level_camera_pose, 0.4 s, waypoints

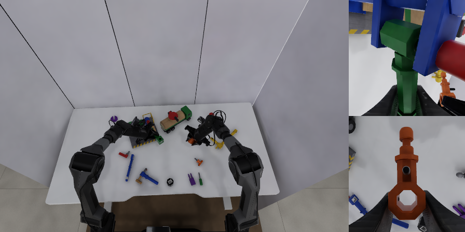R 81 940 474, -42 91 1, 79 37 -49, 30. L -107 935 508, 69 69 21, 58 -70 41, 18. Camera 1071, 0 83 56, 100 1 0
R520735368458591501579537451030 L473734377569569521558430541018

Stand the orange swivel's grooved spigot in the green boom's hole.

R506722365435576494549535420000 L473734377569569521558430541000
